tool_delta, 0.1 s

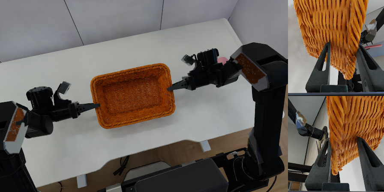R 99 643 335, -96 12 -25, -3 86 52, 37. L -175 642 264, 96 11 27, 23 -86 -45, 37. Camera 757, 0 91 42, 100 0 0

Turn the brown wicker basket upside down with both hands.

R502497499502501454494 L499504501499499547495
